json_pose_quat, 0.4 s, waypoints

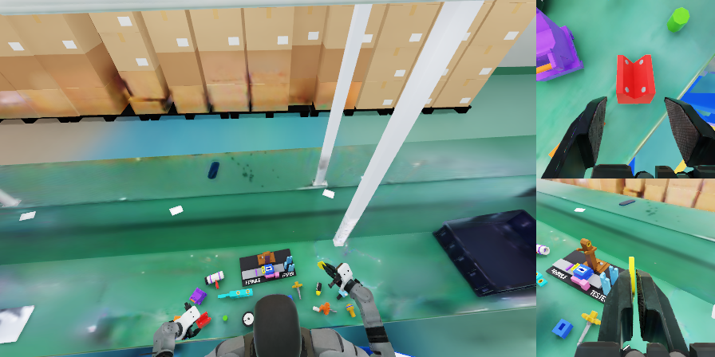R 259 -217 229, 79 56 -24, 58 -82 0, 4. L 125 320 63, 28 -36 -89, -79 -61 -1, 52. Camera -47 25 1129, 66 -4 -75, -7 -100 -1
{"right": {"position": [0.259, -0.217, 0.229], "rotation": [0.188, -0.752, -0.238, -0.585], "gripper": 0.004}, "left": {"position": [0.125, 0.320, 0.063], "rotation": [0.100, 0.872, -0.430, 0.212], "gripper": 0.052}}

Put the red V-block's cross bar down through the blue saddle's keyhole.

{"right": {"position": [0.259, -0.218, 0.229], "gripper": 0.000}, "left": {"position": [0.134, 0.308, 0.026], "rotation": [0.096, 0.874, -0.427, 0.209]}}
